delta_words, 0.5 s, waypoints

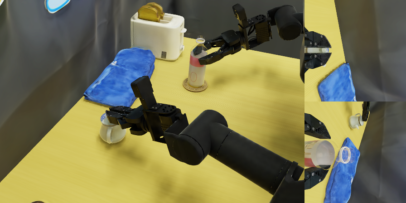R 165 576 963, -91 36 -19, -21 0 98, 61. L -123 607 681, -72 35 60, 64 1 77, 13. Camera 711, 0 64 77, 100 0 0

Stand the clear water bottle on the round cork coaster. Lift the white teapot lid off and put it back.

R left 1 down 4 tipaway 0 close 41 L right 3 down 7 away 2 tipaway 0 close 13
